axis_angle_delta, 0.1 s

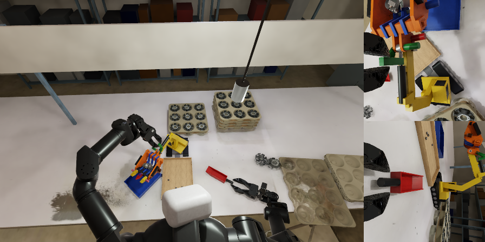R 387 -364 30, 55 79 -25, 82 -57 0, 38. L 548 134 313, 0 -37 -93, 73 -63 25, 17. Camera -57 16 1258, 64 -3 -77, -5 -100 0

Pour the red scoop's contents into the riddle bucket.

right position: 0.0 0.0 0.0; rotation: 0.15 0.42 -0.90 0.1; gripper: 3.8
left position: 1.3 1.1 0.0; rotation: 0.43 -0.90 0.12 1.1; gripper: 0.0
